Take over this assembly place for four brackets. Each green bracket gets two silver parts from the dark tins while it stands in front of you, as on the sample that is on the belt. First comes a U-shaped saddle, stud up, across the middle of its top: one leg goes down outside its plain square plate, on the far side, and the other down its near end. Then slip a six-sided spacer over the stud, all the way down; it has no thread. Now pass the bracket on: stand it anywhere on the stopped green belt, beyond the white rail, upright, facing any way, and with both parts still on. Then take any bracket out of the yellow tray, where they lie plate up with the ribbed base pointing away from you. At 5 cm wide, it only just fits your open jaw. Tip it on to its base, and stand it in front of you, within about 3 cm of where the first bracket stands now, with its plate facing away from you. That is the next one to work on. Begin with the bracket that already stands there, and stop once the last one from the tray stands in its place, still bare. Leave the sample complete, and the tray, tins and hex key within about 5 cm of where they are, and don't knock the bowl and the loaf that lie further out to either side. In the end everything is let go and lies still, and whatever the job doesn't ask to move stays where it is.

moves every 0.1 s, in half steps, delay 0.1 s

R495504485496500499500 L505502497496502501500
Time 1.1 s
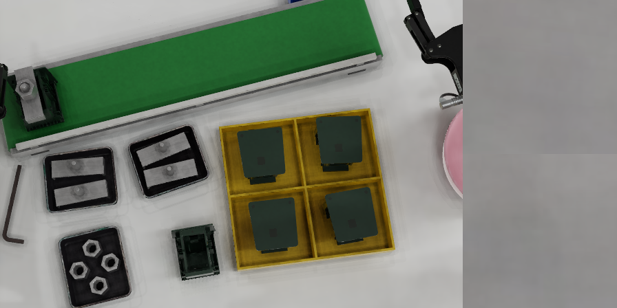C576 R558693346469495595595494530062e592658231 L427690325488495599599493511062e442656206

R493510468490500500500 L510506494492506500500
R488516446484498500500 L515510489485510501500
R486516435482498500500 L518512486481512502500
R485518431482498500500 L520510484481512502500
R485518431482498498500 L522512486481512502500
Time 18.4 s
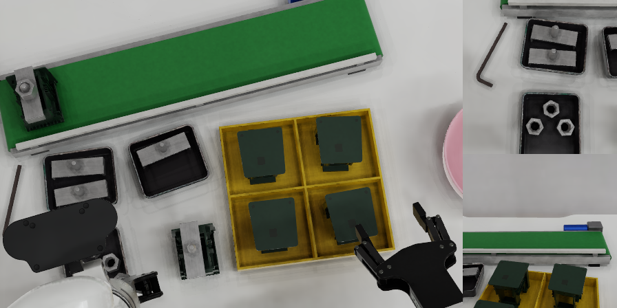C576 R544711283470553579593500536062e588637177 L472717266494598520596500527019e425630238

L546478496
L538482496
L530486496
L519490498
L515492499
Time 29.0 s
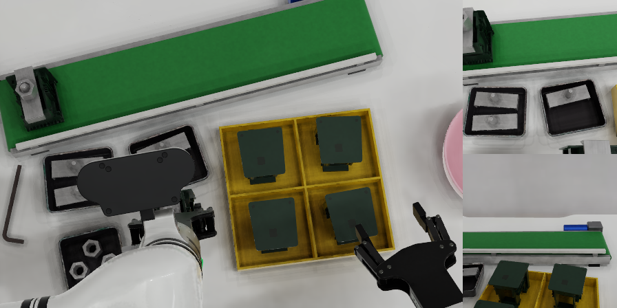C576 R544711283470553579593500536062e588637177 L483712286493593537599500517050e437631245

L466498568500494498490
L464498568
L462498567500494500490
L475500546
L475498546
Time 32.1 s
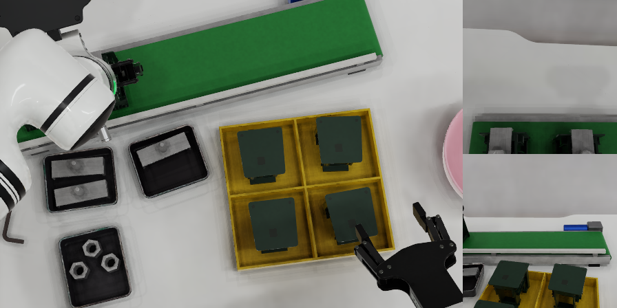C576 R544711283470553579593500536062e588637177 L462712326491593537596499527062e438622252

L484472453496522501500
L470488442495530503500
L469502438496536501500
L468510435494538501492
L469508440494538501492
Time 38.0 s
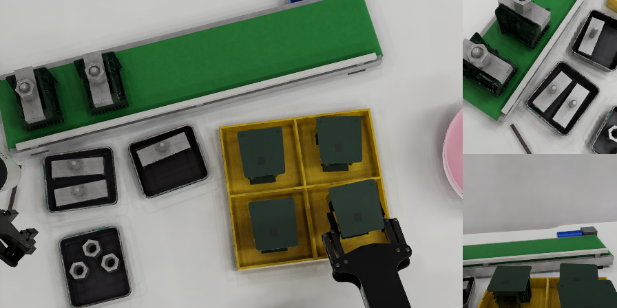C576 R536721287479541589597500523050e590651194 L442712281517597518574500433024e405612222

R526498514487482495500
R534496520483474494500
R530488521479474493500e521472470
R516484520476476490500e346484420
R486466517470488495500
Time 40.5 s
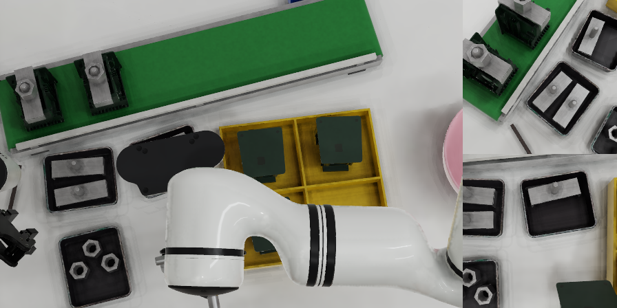C576 R492722274498600507597501523050e548637266 L442712281517597518574500433024e405612222

R493538505
R497526514
R500518518
R500514518
R499510514
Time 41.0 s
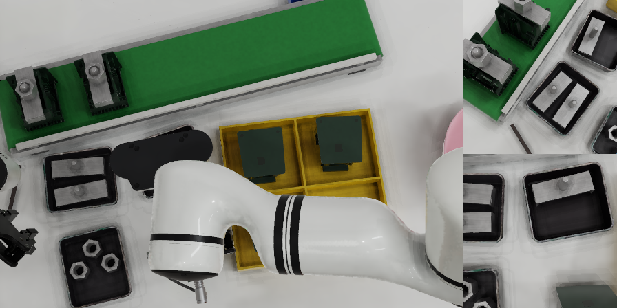C576 R490730276499600505597500523050e543632267 L442712281517597518574500433024e405612222

R500506510
R501504504500500500514
R502502500500500500512
R502502500500500500509
hold
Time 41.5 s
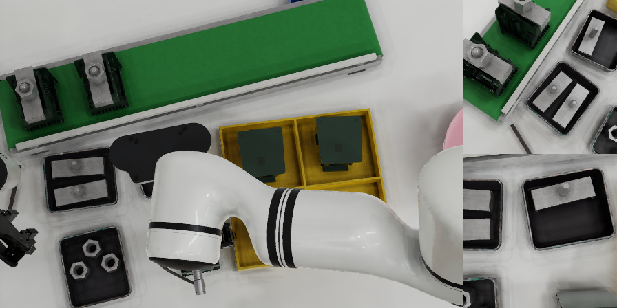C576 R490731278499600505597500523060e542631267 L442712281517597518574500433024e405612222

hold
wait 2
R500486498
R501470496
R509450496506500501500e522466538
R518434500512500503500e532458548
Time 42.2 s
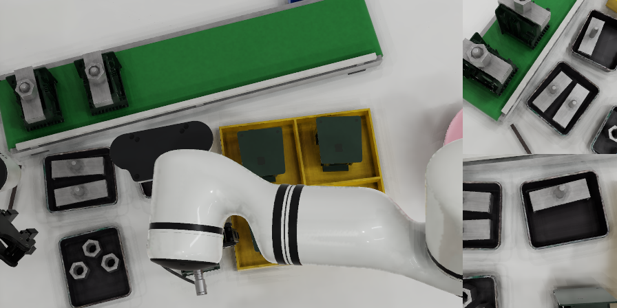C576 R490727278499600506598500521061e544630269 L442712281517597518574500433024e405612222

R516456502510494502500
R529478515514494503500
R553488526520496504500
R559488530520496502500
R557494527520494504500e552488526 L507502506
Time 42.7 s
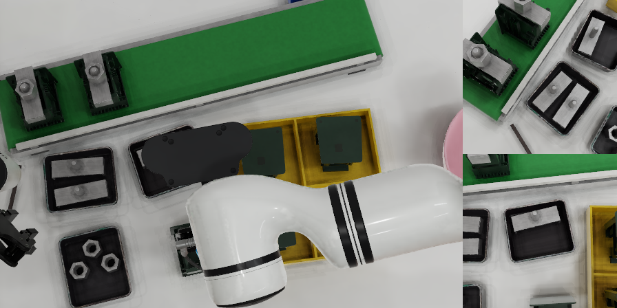C576 R499718282495598520597500522061e553625278 L442712281517597518574500433024e405612222

R560496532523494505500e557492521 L514504509
R568500534523494505500 L520506513
R543500518514496503500 L513504507
R545502518516498504500 L525506516502500498500
R553500528523498507500 L541510528
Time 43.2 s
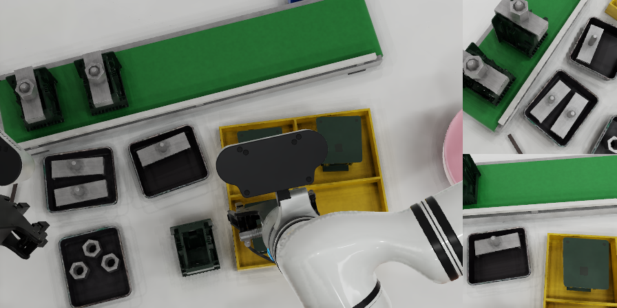C576 R512718290490593537597500525061e567625281 L445713284517597519574500433024e407613225

R571504530526496504500e580542481 L556512535503500497500
R564506525525496506500e583554468 L559512540
R562510516523500507500 L561514540505500497500
R557512513523500505500 L561512540
R551514512525498506500e579560430 L561514540503500497500
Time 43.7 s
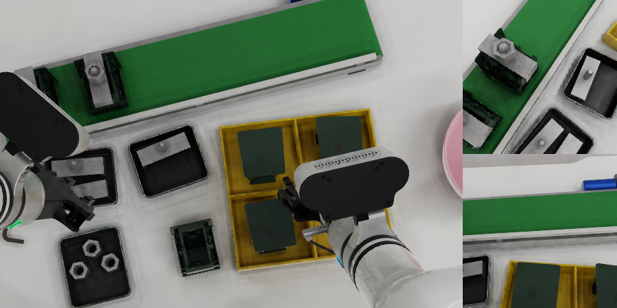C576 R526718298484581557596501527061e583634275 L458716292518596521575500434024e414618233

R547518509525498506500e596576395 L558512542503500497500
R548522505521504507500 L551512536
R526514502511504505500 L528506521
R517518496516502504500e529536418 L521504515502500498500
R515520499525502508500e527546389 L519504517
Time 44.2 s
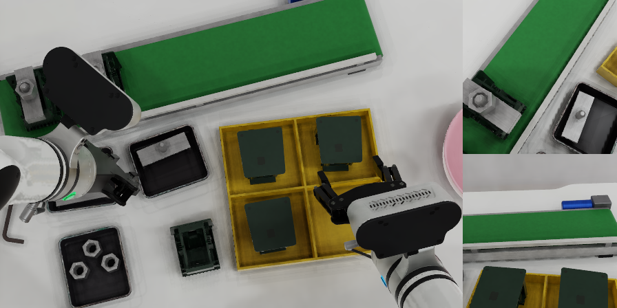C576 R535721300480567571596500528061e598646257 L468718299520596522575500434024e422622240

R523530491521506507500 L523504516
R509522490520508504500 L512502509
R492514488518508504500 L505500505
R489512485516508504500 L501500504
R494508492512506501500e474520443 L502500502
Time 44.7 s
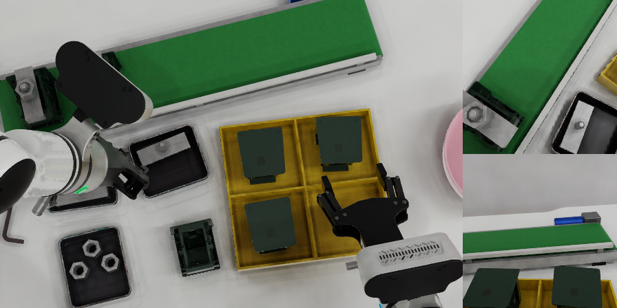C576 R537725299480551584597500523061e598655237 L471719301520595522575500434024e424623242

R494504492506506499500e477514450 L503500503
R493500494504508501500 L503500503
R487498493505508503500
R491498496504506501500e476508462
R495500497e489504469
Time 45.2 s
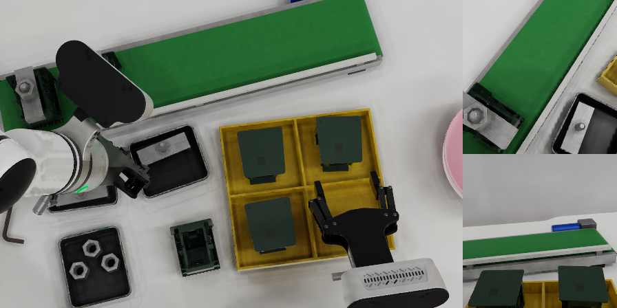C576 R534726297484546588598500518061e592658228 L471719301520595523575500434024e424623242

hold
hold
hold
hold
hold
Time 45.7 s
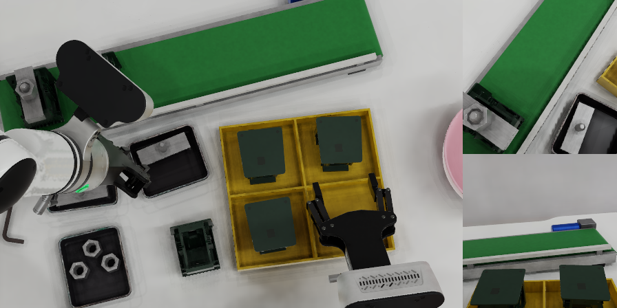C576 R534726297485546588599499517061e591658225 L471719302520595523575500434024e425623242

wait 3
L507506506
L511512513
L525526526
L533536536
L532538530502500498500
L521536523
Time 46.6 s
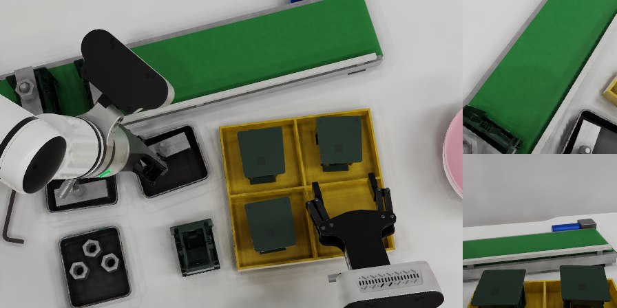C576 R534726297485546588599499517061e591658224 L476724307520595523574500433024e432626246

L509536512
L505532507
L502522502
L502514502
L504506501498498500476
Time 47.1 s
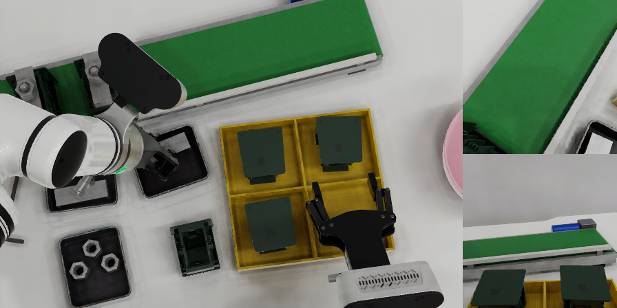C576 R534726297485546588599499517061e591658224 L478732310520595524574501433024e439630247

L502502500498498500476
L502500500500500500487
L498500498500500500492
L499500496500500500492
L498500498500500500492
